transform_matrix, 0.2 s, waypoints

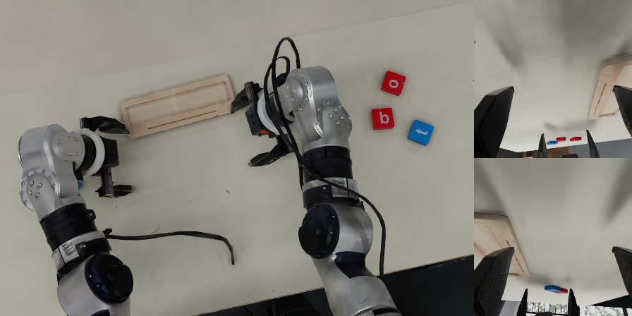R 378 -70 36, 2 46 -89, -99 -9 -6, 82. L 379 110 36, 7 -43 -90, 99 -8 11, 81. Camera 108 0 1013, 24 -5 -97, -21 -98 0
right matrix: 0.106 -0.994 0.016 0.378 -0.882 -0.086 0.464 -0.070 -0.460 -0.064 -0.886 0.036; gripper: 0.082
left matrix: 0.119 0.990 0.069 0.379 0.898 -0.078 -0.432 0.110 -0.423 0.114 -0.899 0.036; gripper: 0.081

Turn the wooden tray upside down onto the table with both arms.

right matrix: 0.106 -0.994 0.016 0.378 -0.881 -0.086 0.464 -0.070 -0.460 -0.063 -0.885 0.036; gripper: 0.081
left gripper: 0.080
